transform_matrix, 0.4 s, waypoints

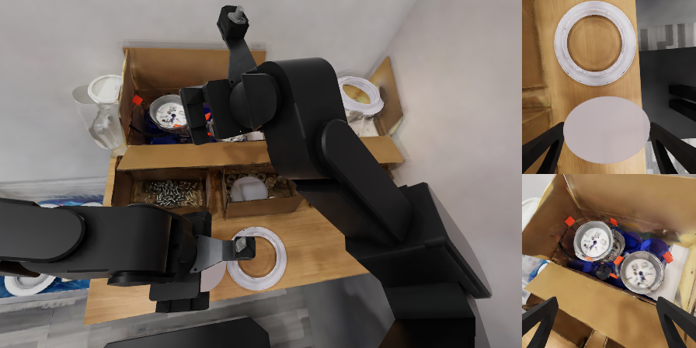R 500 -157 228, 56 38 -74, 39 -91 -17, 97. L 305 -116 85, -1 -31 -95, -100 7 -2, 83. Camera 237 -144 503, 47 -19 -86, -14 -98 14
right matrix: 0.732 0.390 0.559 0.500 0.194 -0.905 0.378 -0.157 0.653 -0.168 -0.738 0.228; gripper: 0.097
left matrix: -0.074 -0.997 -0.007 0.305 -0.947 0.073 -0.314 -0.116 0.314 -0.017 -0.949 0.085; gripper: 0.083

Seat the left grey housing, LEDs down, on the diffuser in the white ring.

right matrix: 0.630 0.558 0.540 0.558 0.397 -0.829 0.394 -0.105 0.667 -0.033 -0.744 0.219; gripper: 0.098
left matrix: 0.096 -0.994 0.043 0.312 -0.924 -0.105 -0.368 -0.182 0.370 -0.005 -0.929 0.068; gripper: 0.079
